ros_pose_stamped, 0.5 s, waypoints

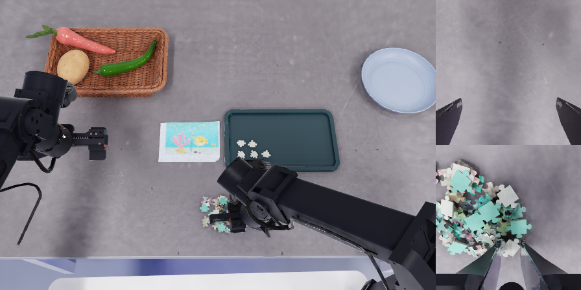R 186 -78 18, 0 13 -99, 9 -99 -13, 17. L 312 264 139, 24 0 -97, -1 -100 0, 87. Camera -4 -3 848, 41 -2 -91, -3 -100 1
right_pose: {position: {x: 0.1860, y: -0.0781, z: 0.0178}, orientation: {x: -0.997, y: -0.044, z: -0.005, w: 0.066}}
right_gripper: {position: 0.0174}
left_pose: {position: {x: 0.3117, y: 0.2642, z: 0.1387}, orientation: {x: -0.993, y: 0.006, z: -0.118, w: 0.000}}
left_gripper: {position: 0.0869}

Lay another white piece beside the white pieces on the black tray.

right_pose: {position: {x: 0.1854, y: -0.0790, z: 0.0229}, orientation: {x: -0.997, y: -0.045, z: -0.006, w: 0.067}}
right_gripper: {position: 0.0164}
left_pose: {position: {x: 0.3117, y: 0.2641, z: 0.1389}, orientation: {x: -0.993, y: 0.006, z: -0.119, w: 0.001}}
left_gripper: {position: 0.0878}
